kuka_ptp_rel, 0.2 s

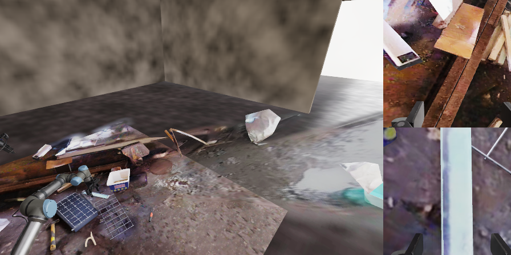R joints -50 -155 -36 -81 79 102, 782 -70 16, 9 -19 -98, -89 -46 1, 78. L joints -46 -55 -109 -85 73 40, 376 535 441, 48 1 -87, 0 -100 -2, 87. Camera 373 -1721 1436, 66 60 -44, 67 -74 0

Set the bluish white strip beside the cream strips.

R: PTP_REL {A1 -0.04, A2 0.02, A3 -0.10, A4 0.10, A5 0.08, A6 -0.04}
R: GRIP(36.8)
